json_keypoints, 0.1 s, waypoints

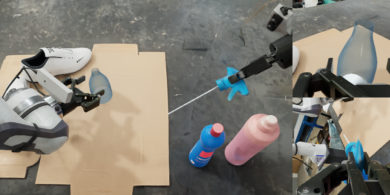R 478 -260 294, -20 86 -47, 46 -34 -82, 18. L 609 145 108, 68 -64 -35, -68 -73 2, 88. Camera 125 0 855, 49 -4 -87, -8 -100 0
{"right": {"points": [502.9, -363.3, 349.6, 469.5, -253.7, 309.1, 487.0, -266.5, 278.0]}, "left": {"points": [527.3, 222.1, 150.6, 572.5, 105.5, 109.4, 645.9, 185.0, 107.2]}}

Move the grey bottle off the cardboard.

{"right": {"points": [502.6, -363.1, 349.9, 473.8, -256.7, 301.4, 483.1, -263.5, 285.0]}, "left": {"points": [551.5, 199.9, 130.2, 595.6, 83.5, 87.6, 669.7, 161.9, 86.8]}}
